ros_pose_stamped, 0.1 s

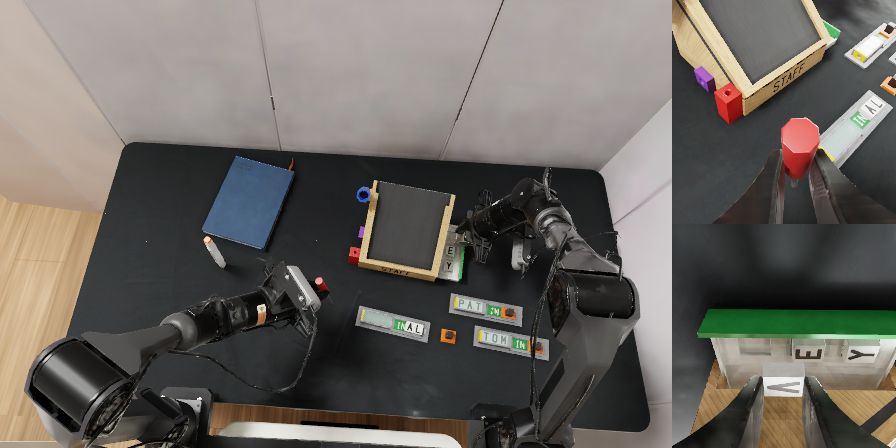R 401 -243 63, 5 34 -94, -99 16 0, 21. L 241 57 142, 42 -73 -54, -80 -58 16, 14. Camera -15 18 1012, 41 2 -91, 5 -100 1
right_pose: {position: {x: 0.4015, y: -0.2429, z: 0.0635}, orientation: {x: -0.637, y: 0.750, z: 0.115, w: 0.133}}
right_gripper: {position: 0.0210}
left_pose: {position: {x: 0.2406, y: 0.0569, z: 0.1416}, orientation: {x: 0.798, y: -0.364, z: 0.390, w: 0.280}}
left_gripper: {position: 0.0136}

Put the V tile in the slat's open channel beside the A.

right_pose: {position: {x: 0.3921, y: -0.2837, z: 0.0606}, orientation: {x: -0.640, y: 0.749, z: 0.111, w: 0.133}}
right_gripper: {position: 0.0152}
left_pose: {position: {x: 0.2406, y: 0.0569, z: 0.1417}, orientation: {x: 0.798, y: -0.364, z: 0.391, w: 0.279}}
left_gripper: {position: 0.0000}
